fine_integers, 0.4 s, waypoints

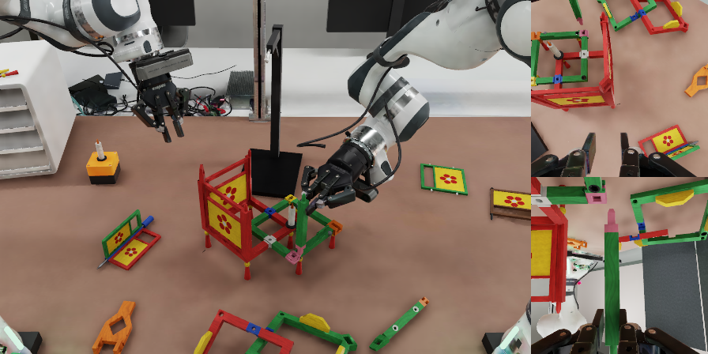R 219 -91 220, -69 67 -27, -70 -71 1, 16. L 386 199 288, -30 -29 -91, -67 74 -2, 26. Camera -502 0 817, 81 -1 -59, 0 -100 1
21854,-9111,22000,-20280,8396,15506,1599,38568,19916,28842,9807,-25567,2381,2586

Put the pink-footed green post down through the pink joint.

23010,-8050,21600,-19794,8576,15365,0,38563,19915,28871,9829,-25570,2410,2633
